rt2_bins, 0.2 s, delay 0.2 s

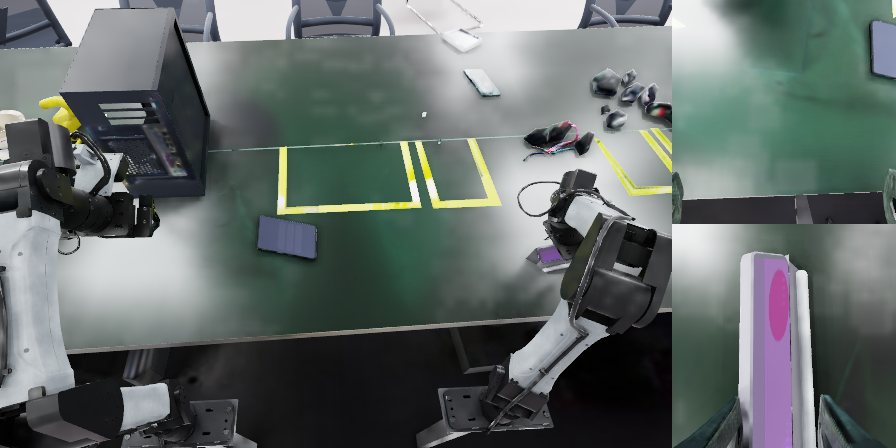R 326 -568 67, 8 -55 -83, -99 -16 1, 38. L 274 357 306, 46 1 -89, 0 -100 -1, 98. Camera -109 17 837, 56 -3 -83, -5 -100 0

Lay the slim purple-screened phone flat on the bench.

0 128 128 127 128 129 127 170 128 128 128 128 128 128 0
